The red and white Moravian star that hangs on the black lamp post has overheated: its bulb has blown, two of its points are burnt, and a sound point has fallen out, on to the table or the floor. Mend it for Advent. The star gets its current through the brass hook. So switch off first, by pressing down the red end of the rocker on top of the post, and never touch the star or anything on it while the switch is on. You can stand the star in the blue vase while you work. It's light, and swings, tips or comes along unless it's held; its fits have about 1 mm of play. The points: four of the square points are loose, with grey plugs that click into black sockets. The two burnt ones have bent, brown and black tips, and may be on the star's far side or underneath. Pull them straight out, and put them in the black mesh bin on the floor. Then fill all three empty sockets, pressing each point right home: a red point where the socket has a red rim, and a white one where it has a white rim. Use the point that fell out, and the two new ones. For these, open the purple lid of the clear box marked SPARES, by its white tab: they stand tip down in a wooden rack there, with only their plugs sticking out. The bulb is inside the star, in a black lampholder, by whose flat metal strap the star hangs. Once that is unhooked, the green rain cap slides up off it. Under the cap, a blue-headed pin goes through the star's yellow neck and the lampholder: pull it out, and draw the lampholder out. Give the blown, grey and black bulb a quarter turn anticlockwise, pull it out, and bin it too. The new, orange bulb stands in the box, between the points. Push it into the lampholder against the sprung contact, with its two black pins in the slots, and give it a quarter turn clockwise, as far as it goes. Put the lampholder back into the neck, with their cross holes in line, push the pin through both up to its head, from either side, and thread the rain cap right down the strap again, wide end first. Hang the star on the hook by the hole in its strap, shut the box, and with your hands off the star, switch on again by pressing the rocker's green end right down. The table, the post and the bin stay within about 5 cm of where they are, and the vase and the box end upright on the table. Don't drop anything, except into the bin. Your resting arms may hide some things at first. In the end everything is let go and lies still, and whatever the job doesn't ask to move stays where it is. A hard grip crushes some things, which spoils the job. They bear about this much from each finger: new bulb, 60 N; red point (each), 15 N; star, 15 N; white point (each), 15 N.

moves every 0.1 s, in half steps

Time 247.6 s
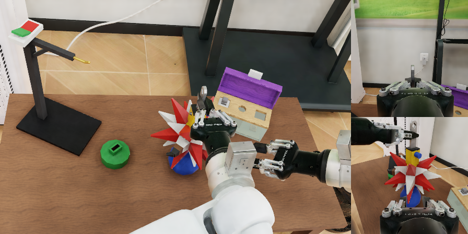C551 R566674365426553542548499588035e685585294 L534640386485515598599498516007e470656273

L488502503
L490502503
L490502503
L492502501
L492502501
L494502501
L494502501
L494502501500498500536
L494502501500498500536
L496498502500500500529
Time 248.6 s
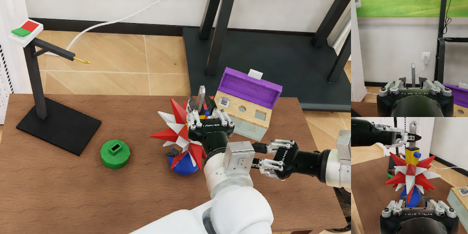C551 R566674365426553542548499588035e685585294 L533642386483516597599498517035e470656272

L500494502502500500511
L502494502
L502496500
L502496500
hold
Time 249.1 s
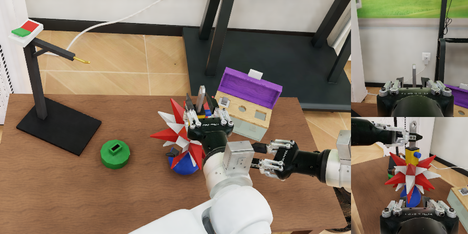C551 R566674365426553542548499588035e685585294 L532641386483515597598498517041e469656272

L499496494500508502500
L494494485498514504500
L485496490498522504500e438484463
L484498496500528502500e422474461
L478502501500528502500
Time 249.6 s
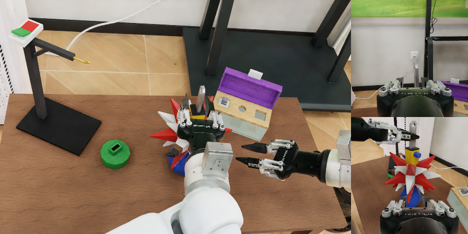C551 R566674365426553542548499588035e685585294 L532641385502516599600501498041e456651267

L488496503500532500500
L491490507500532500500
L489490509502532500500
L493490509502534500500
L491494507502532502500
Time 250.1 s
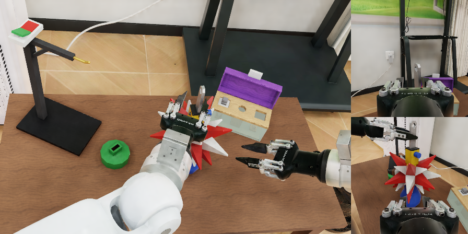C551 R566674365426553542548499588035e685585294 L533641386533516593594499467041e435636264

L493494509502532502500
L495498509500534502500
L491498511502534504500
L493496511502534504500e472462499
L493500509500534502500e481470504
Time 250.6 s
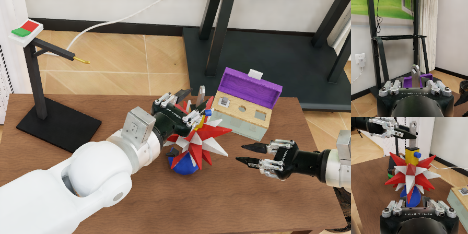C551 R566674365426553542548499588035e685585294 L536640386562517576577500437041e424624264

L493500509500532502500
L491502511500532502500
L495500509500534502500
L493502511500534502500
L495502509500532502500
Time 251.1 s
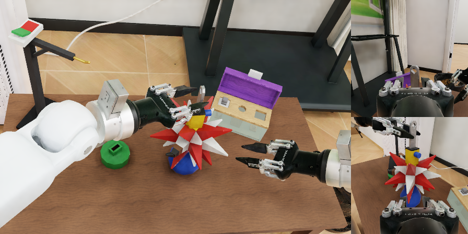C551 R566674365426553542548499588035e685585294 L538640385584518552553500415041e423619270

L495502509500532502500
L497502508500534502500
L497502508500532502500
L497502508500528502500
L496502504500522500500
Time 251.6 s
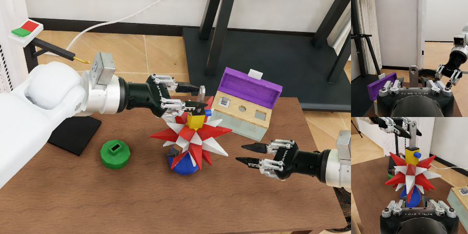C551 R566674365426553542548499588035e685585294 L540640384595519525525500403041e427619281

L498502502500518500500e519508530
L498504498500510502500
L498498500502504500500
L496498500502502500460
L498500502500500500460
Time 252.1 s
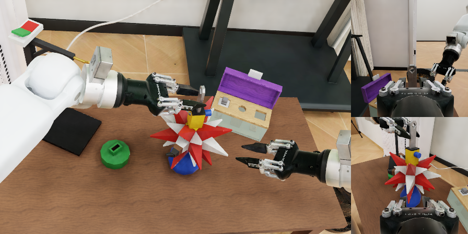C551 R566674365426553542548499588035e685585294 L540641383597519517518501402025e429620285

L498498504500498500470
L500498502500500500481
L500498502500500500481
L500498502500500500481
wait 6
L500486500
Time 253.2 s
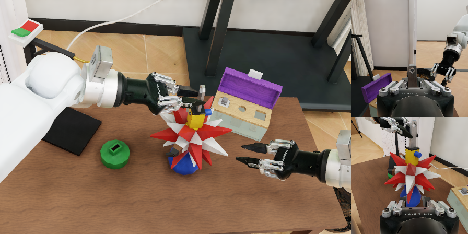C551 R566674365426553542548499588035e685585294 L540641383597519517518500402020e428619285

L500472498
L503466492502494498490
L505468489502488498490
L508484483500478498490
L510492483500472498490
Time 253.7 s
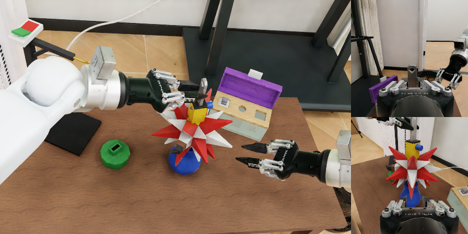C551 R566674365426553542548499588035e685585294 L539636384593519531531501405020e425618278

L510496481500470498490
L512494485500468498490
L512494487500468498490
L514494487498468498490
L513494489498468498490
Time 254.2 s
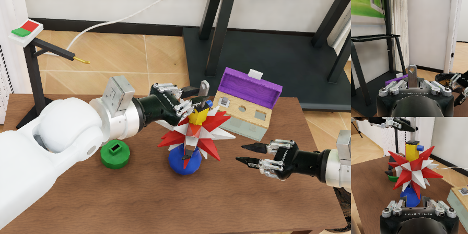C551 R566674365426553542548499588035e685585294 L539636384578520559560501420020e422619267

L513492489500468498490e512530469
L513494489500468498490e519538474
L515492490500468496490
L515492492500470496490
L515494492500470498490
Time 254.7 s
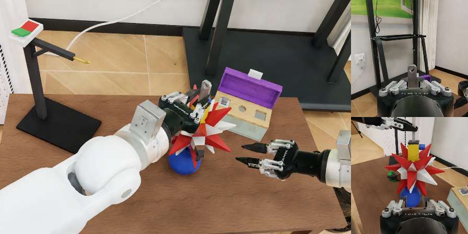C551 R566674365426553542548499588035e685585294 L538636385559520579580501440020e426627263

L515498492500468498490
L517496492500468498490
L515496494500468498490
L513494495500468498490
L510494497500466496490
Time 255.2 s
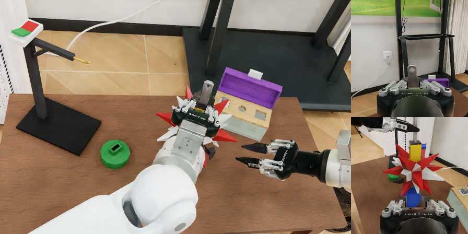C551 R566674365426553542548499588035e685585294 L538636385528520594596502472020e444644265

L508494499502466496490
L506498501500464498490
L502502502500464500490
L502502500500466498490e588534520
L496504500500468498490e581526517
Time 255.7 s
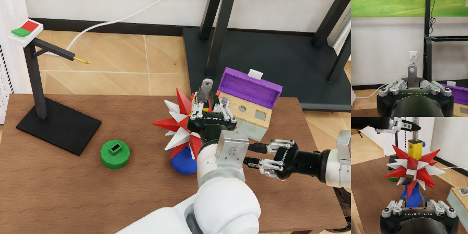C551 R566674365426553542548499588035e685585294 L536635385495519598600501504020e467656268

L494508499500474500490
L490518497500480500490
L491526495498488500490
L495524495
L494516497500498502490
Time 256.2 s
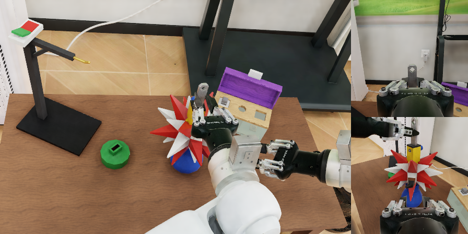C551 R566674365426553542548499588035e685585294 L533639385484519597599500517020e476659268

L494512497e508506483
L498506498e510506481
L496504498500498498490
L496508500
L498514500
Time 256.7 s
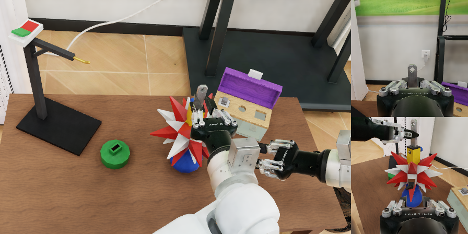C551 R566674365426553542548499588035e685585294 L533640385483519597599499517020e477660266

L496518500
L496516498
L498514496
L498512496
L498512496
L498512496
L498512496
L498512496
L498512496
L498512496
R499474490498508498500 L503504494
